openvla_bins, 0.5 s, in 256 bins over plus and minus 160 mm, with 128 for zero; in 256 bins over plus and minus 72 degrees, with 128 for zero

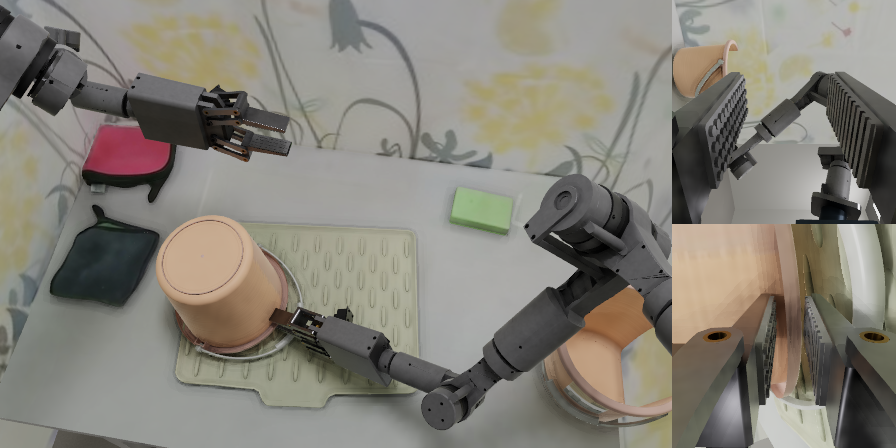R -87 158 951, -80 -19 57, 35 63 69, 14. L -77 -120 790, 97 22 -11, 1 -50 -86, 41. Camera 941, 0 -50 -87

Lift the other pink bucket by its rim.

136 129 121 122 138 123 72 128 128 128 128 128 128 139
